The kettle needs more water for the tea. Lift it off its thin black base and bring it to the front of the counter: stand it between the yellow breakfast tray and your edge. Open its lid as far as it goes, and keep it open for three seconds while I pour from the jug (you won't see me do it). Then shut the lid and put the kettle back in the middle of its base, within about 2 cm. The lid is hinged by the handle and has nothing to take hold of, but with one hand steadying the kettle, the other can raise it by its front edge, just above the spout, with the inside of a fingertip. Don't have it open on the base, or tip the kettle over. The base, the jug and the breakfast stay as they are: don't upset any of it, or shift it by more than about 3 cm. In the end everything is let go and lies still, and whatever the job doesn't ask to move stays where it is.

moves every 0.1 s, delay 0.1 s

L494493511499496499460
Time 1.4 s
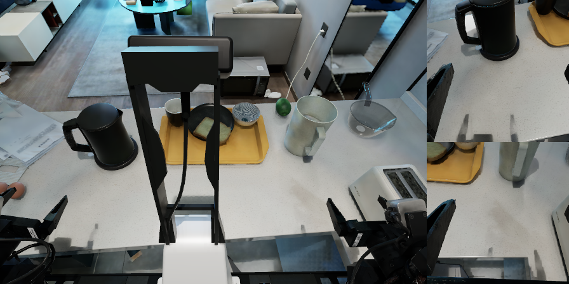C551 R578611300499532595600495503101 L414608301505528596599512491101

L488486522497492499460
L486488530495491498460
L484490533496490498476
L487495529496492499489
L488499529496493499500
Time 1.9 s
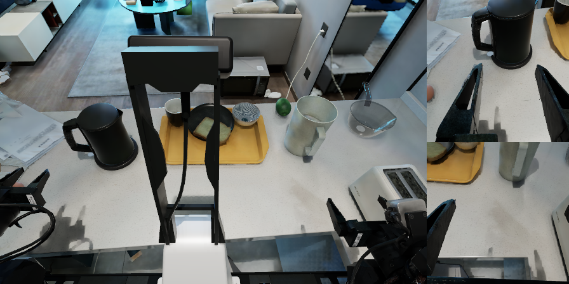C551 R578611300499532595600495503101 L408603315493533594600509504045

L486500532496491499500
L486502530496491499500
L491506530496494498500
L488510532496493498500
L487511529496493499500
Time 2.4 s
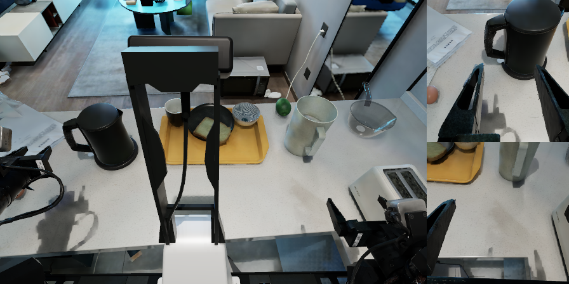C551 R578611300499532595600495503101 L402604330482538591598506517045

L486515527496492499500
L485517527497492499500
L487518525497493499500
L487519520497493499500
L489517518498494499500
